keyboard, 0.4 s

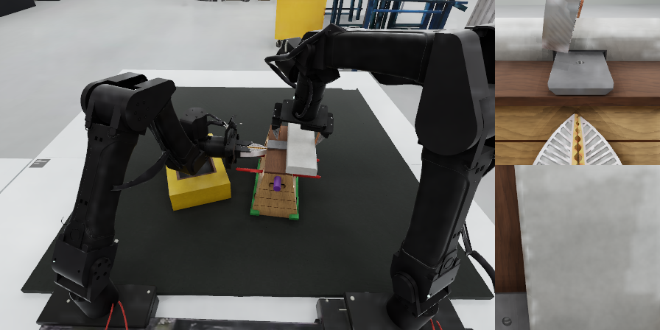R 125 382 553, -1 96 27, 98 6 -19, 90. L 38 427 557, 99 0 -13, -13 -1 -99, 0. Camera 563, 0 65 76, 100 0 0

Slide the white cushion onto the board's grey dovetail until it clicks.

R> a8 w1
